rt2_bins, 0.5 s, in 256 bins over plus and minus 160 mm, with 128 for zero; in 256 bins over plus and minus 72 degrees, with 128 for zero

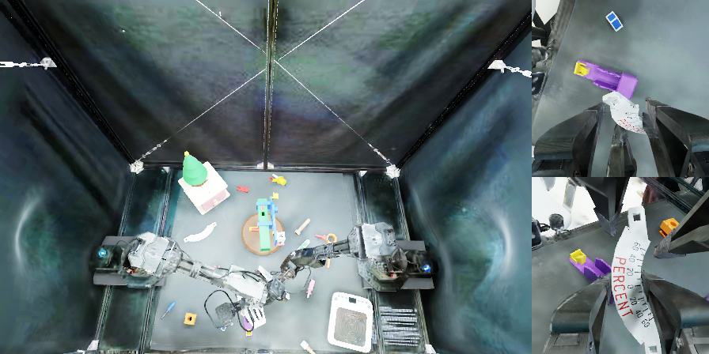R -150 37 93, -64 68 -36, 63 73 26, 27. L -171 62 121, -17 21 -96, 88 46 -5, 39. Camera -217 19 1256, 44 -1 -90, 1 -100 2

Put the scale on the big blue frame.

0 129 127 127 128 128 128 255 133 122 160 128 128 128 92
